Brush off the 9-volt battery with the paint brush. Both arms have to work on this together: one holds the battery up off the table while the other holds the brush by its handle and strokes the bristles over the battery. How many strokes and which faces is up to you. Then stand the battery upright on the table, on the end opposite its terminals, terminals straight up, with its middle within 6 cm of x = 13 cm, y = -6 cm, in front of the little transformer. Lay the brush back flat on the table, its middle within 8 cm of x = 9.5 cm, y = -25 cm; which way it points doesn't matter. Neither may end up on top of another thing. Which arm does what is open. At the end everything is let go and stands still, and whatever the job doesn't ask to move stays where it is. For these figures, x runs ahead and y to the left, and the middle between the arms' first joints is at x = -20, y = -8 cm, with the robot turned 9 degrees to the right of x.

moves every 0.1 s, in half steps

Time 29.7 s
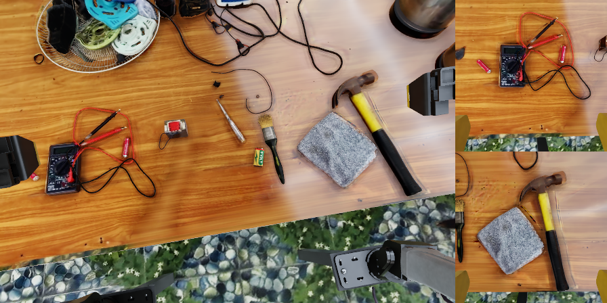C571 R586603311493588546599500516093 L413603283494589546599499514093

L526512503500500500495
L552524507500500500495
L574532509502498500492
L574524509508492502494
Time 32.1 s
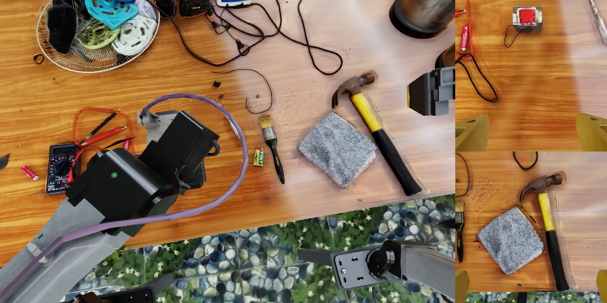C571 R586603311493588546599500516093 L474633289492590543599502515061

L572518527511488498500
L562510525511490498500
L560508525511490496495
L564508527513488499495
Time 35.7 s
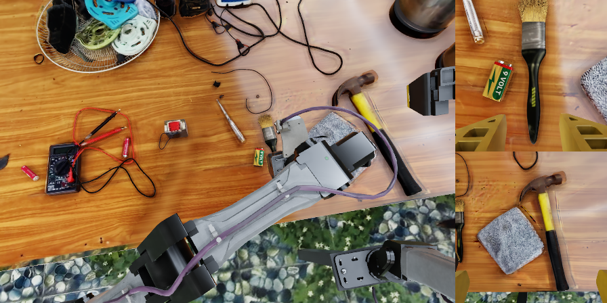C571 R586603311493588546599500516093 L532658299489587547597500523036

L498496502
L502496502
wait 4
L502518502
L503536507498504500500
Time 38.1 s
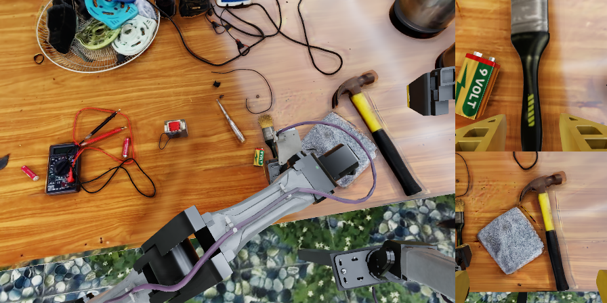C571 R586603311493588546599500516093 L532673300489587549598501521036

L497520505
L497520505
L497520505
L497520505498502500463
L497514505498502500463
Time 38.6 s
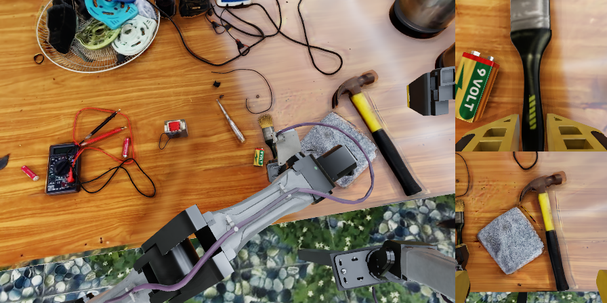C571 R586603311493588546599500516093 L532675300489587549598501520016

L499508506498502500484
L498508502498500500484
L498508500496500499484
L498508498
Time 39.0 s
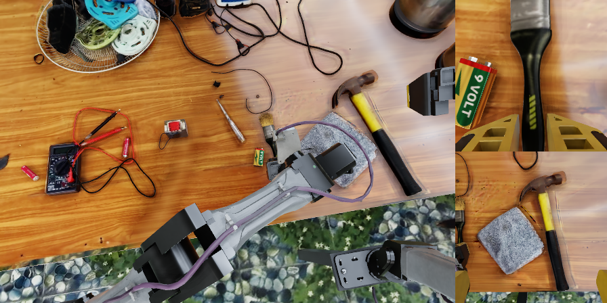C571 R586603311493588546599500516093 L532675301489587549598501520017

L498508498
L499508496
L499508496
L499508496
L499508496
L499508496
L498506498
L496506497
L496506497
L496506497
L496506497
L496506497
L495482497498504502490
L491458496498506502490
L481432494498514502490
L475404493498520502490
L471382490498522500490
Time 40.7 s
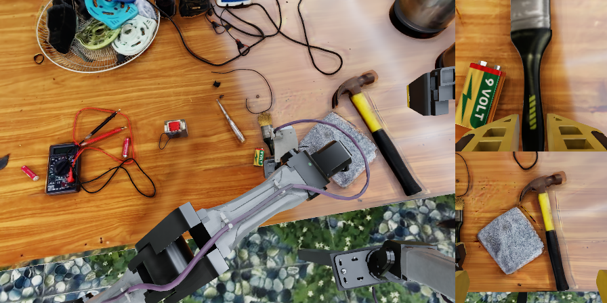C571 R586603311493588546599500516093 L530674301490588546599504515017

L460370488501528496490
L446362487505534497490
L443358490507536493490
R488512500496502499495 L445366501513540488490
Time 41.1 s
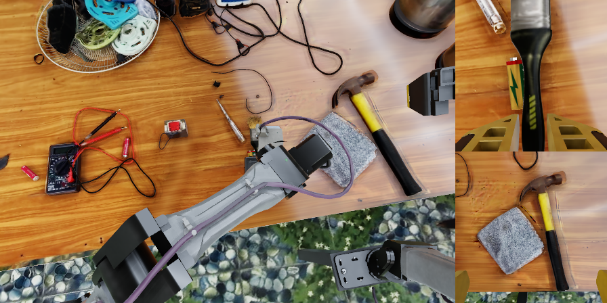C571 R586603311492588546599500516092 L518666297492592539600508501017

R474524499492504500495 L444384505515542487490
R467530499490504500500 L448402504515542487490
R459540502486510499495 L453408509517542485490
R453548502482514498495 L455408509518544483490
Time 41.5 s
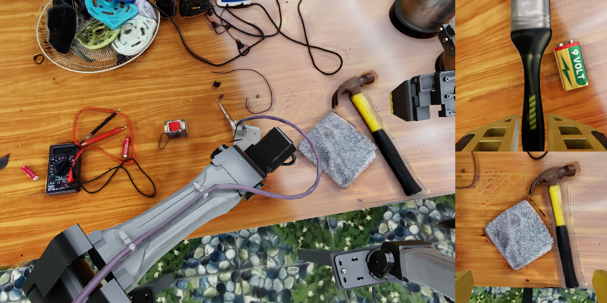C571 R579608310491591540598502518086 L504663294499594535598508483017

R448554506480516498500 L455410509520544484490
R445558507480518498494 L455408511520544484490
R447558508480520498494 L457410512522544484490
R443560507480522498500 L455414509519544486490
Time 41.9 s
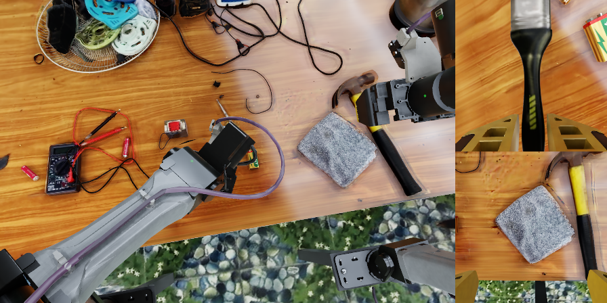C571 R568617309493596528599503515079 L492660293507595532594504467017

R463542509486520497500 L478418510521534488490
R462542508486518497494 L476420509521536488490
R458546506486518497494 L468424506521538488490
R442556504482516496500 L447426501519540488490
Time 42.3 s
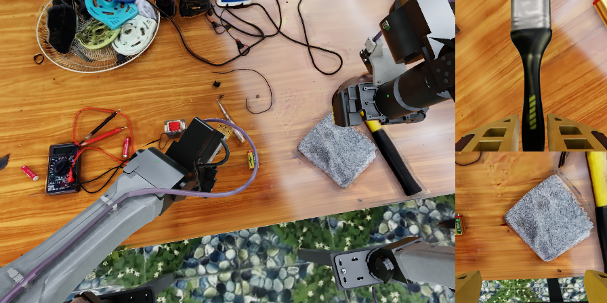C571 R561624310495598519599504510074 L483658292513595529589502454017

R458546504484514497500 L465424509521532488490
R458546506484516497495 L468426506520536490490
R454548503484516497495 L464432499518540491490
R439558500480516498500 L444434493516542493490
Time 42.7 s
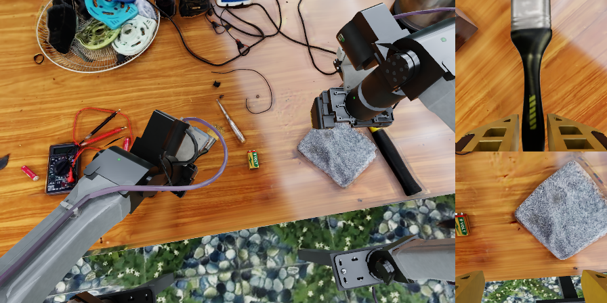C571 R553632310497599510600502505070 L474655292520594527582499443017

R453544500484512499500 L457436493515534495490
R451542502484514499494 L460436488515538497490
R447542501484516501494 L457442483513542497490
R431550500479514502500 L443442480511544496490
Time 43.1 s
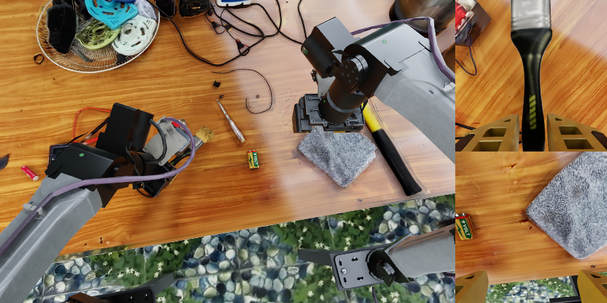C571 R545641309500600500600500501064 L464653292525594524574498432017

R445536501485512501500 L455444482513534497490
R445534501485512503495 L459444479513538499490
R441534500483514503495 L457442479513542499490
R429544500479514502500 L443438480513546497490
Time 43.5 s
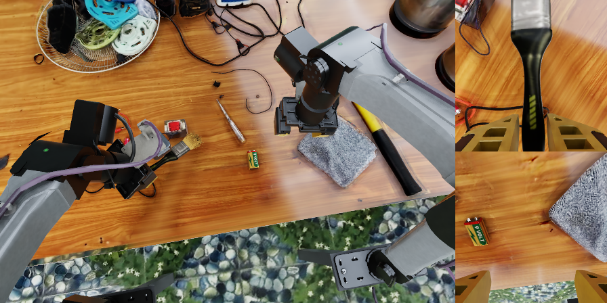C571 R537648310499600493600501496060 L454653290528594519564496423017

R444538497482512500500 L458438485515536497490
R448536493482512500494 L468434489517538497490
R454528495484512501494 L471436490515538499490
R452526496484510501500 L469438492515536499490
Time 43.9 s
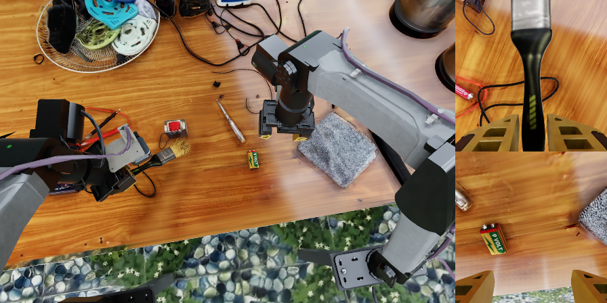C571 R529654311498599485600501493054 L446651288532594516553496416017

R457530489482508500500 L467444493513530499490
R468524487482508498500 L480454490508528500490
R474518488484508499494 L488456491506526499490
R478512489486508497494 L491456494508522500490
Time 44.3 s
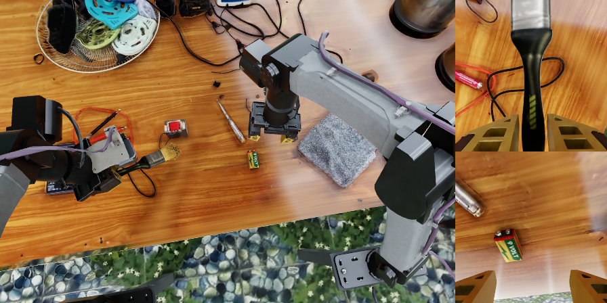C571 R523659311497598480600501490050 L440649288533594513545496411017

R482510486486506497500 L491454494508520500490
R485510483487504495500 L491456494508516500490
R487512483487504495500 L491456494508516500490
R487512483485504495500 L491456494509516498490
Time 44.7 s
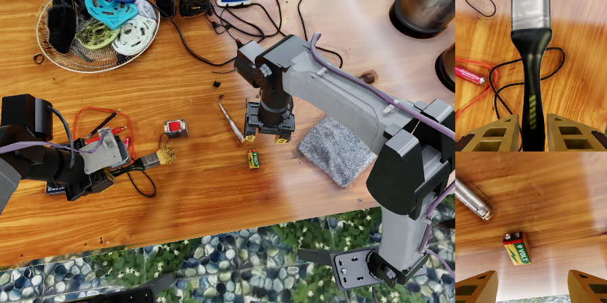C571 R521661311496598479599502489049 L437649287534594511540496408017

R489512483485504495500 L495456495508514500490
R495506483487504495500 L501456496508512500490
R500502480487504493500 L507458497508510500490
R502500480489504494500 L507458497506506499490
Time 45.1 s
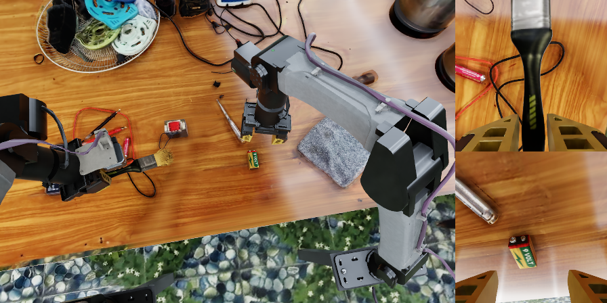C571 R519662311495597477599502488049 L436649287534594510537497407017

R502500480489502494500 L507460497506506499490
R504500480489502494500 L506460499506504499490
R504500480489502494500 L507464497506504499490
R506500481489502494500 L507474495
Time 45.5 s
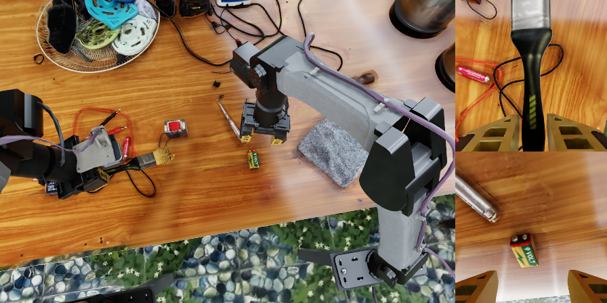C571 R519662311495597476599502488049 L436646287535593510536497407017

R508500483491502494500 L506482493
R507500487493502494500 L505486497
R506498493 L504490501
L502494502
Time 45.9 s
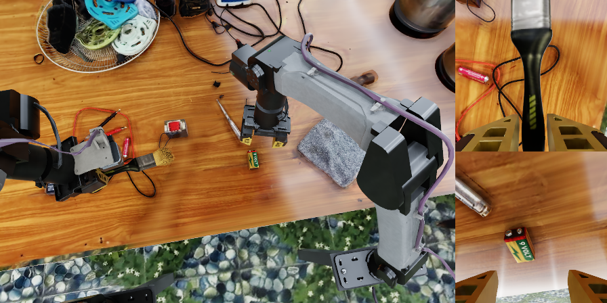C571 R520662309497596473599499487049 L436644286535593511535498406017

hold
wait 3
R494506499500492500500
R491512494500486502500
R486520487498476502500
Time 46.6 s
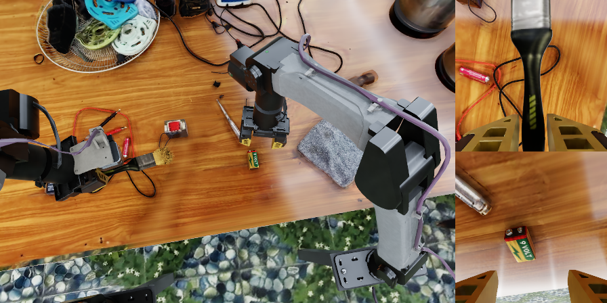C571 R519662308498596472599498488049 L436644286535593512535499406017

R483524482496470501500
R484534480494466501500
R484538480491466502500
R492526488493474503500
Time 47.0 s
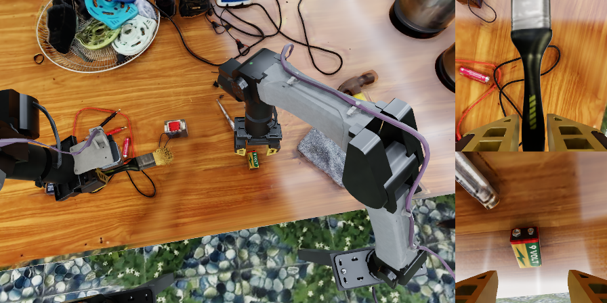C571 R516667305503595469600497500049 L436644286535593512535499406017

R496524491493480503500
R497522493493484505500
R497524493491486504500
R496524491491488502500
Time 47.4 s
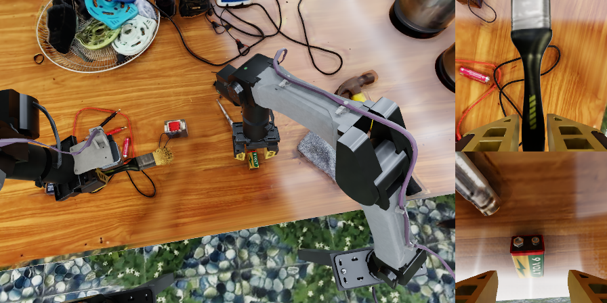C571 R516671303505593464600497507049 L436644286535593512535499406017

R497516495493490503500
R497512495495490503500
R497512495495492503500
R500516492493494503500
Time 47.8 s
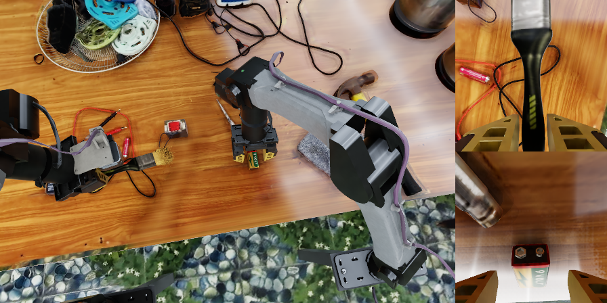C571 R516673303506592462600497508049 L436644286535593512535499406017

R499514494493494503500
R501514496495494503500
R500512498497494504500
R500508498497494504489
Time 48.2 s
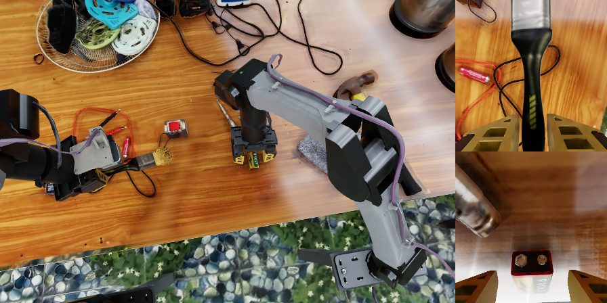C571 R515675302506592461600498509046 L436644286535593512535499406017

R500508498497494504489
R502508498498494502494
R502508500500494502500
R502506500500494502500
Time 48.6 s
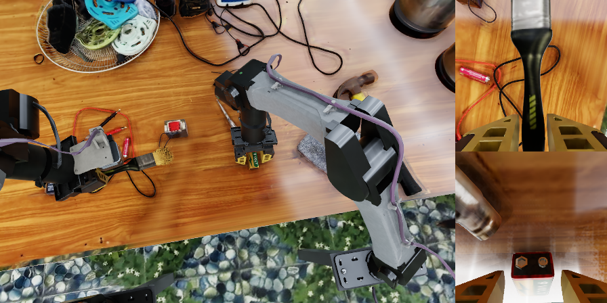C571 R515675302506591460600498510039 L436644286535593512535499406017

R502506500
R502504500500496502462
R502504500500498502462
R500504500500500500477
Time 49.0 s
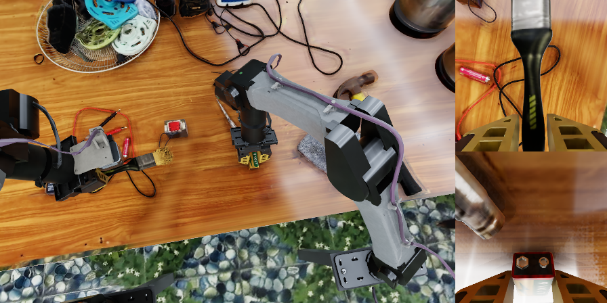C571 R515675302506591460599499512024 L436644286535593512535499406017

R502504500500500500477
R502504500500502500477
R502504500
R500504500
R500504500
R500504500
R500504500
R500504500
R500504500
R500504500
R500504500
R500504500
hold
R500504500
R500504500
R496490501505496505490
R493476503511492508490
R489454506519486518490
R482432509530480524490
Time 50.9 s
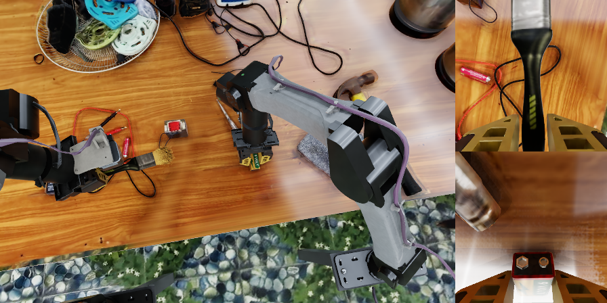C571 R516675301505592460599500513024 L436644287535593512535499406017

R470418514538474532490
R459406520545470538490
R452406525550468543490
R454414525550470543490
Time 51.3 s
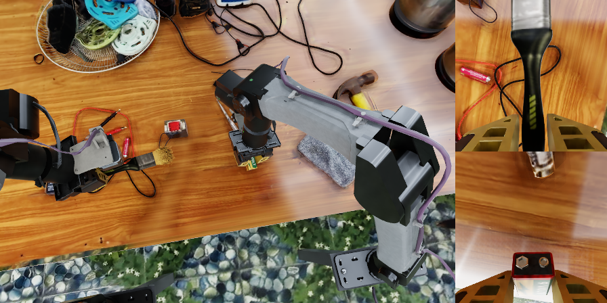C571 R513668299495596473595513527024 L436644287535593512535499406017

R454426525551470541490
R449430528551470541490
R445432529552470543490
R441430531554470546490
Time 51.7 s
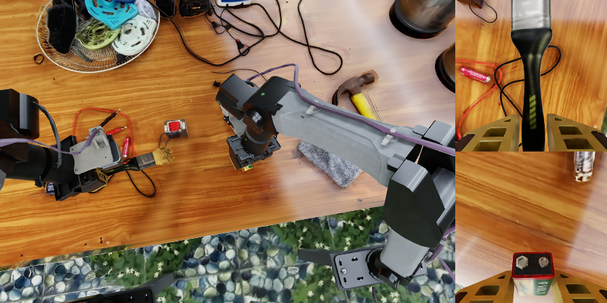C571 R509665298484598485588521542024 L436644287535593512535499406017

R438430532556470546490
R434428533557470549490
R430426534557470551490
R430424534557472551490
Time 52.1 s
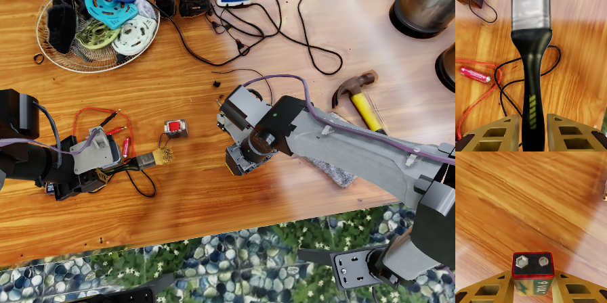C571 R505664297471596497577526558024 L436644287535593512535499406017

R427420536559472553490
R423418535559472553490
R421414535560470555490
R417408534560470557490
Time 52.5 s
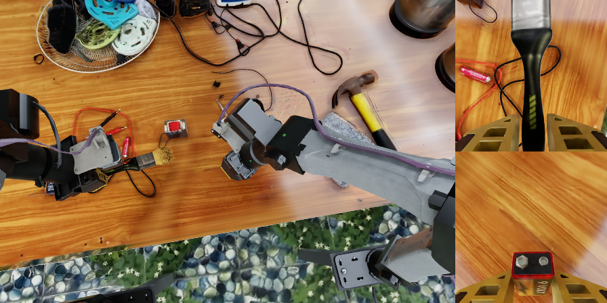C571 R501665297457590507565525572024 L436644287535593512535499406017

R418404532559470559490
R414398531559468561490
R412392529558468563490
R411388527558468563490
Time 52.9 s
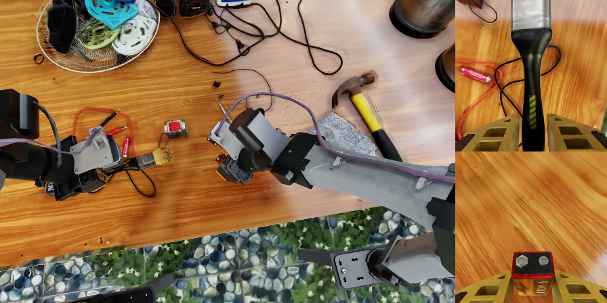C571 R496666297444582513553523582024 L436644287535593512535499406017

R413384525558468565490
R416380523556470563490
R426380523549474557490
R430384522546478552490
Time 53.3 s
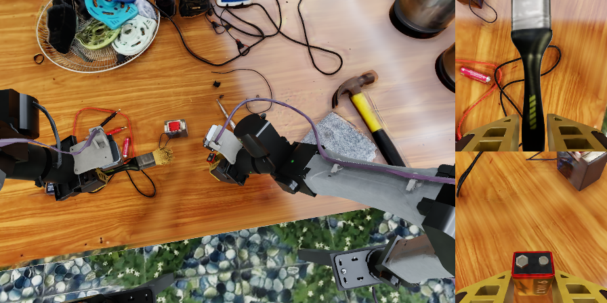C571 R490663298429568516537517592024 L436644287535593512535499406017

R435390519543480550490
R441400517541480547490
R448408514537484540490
R449416512535484540490
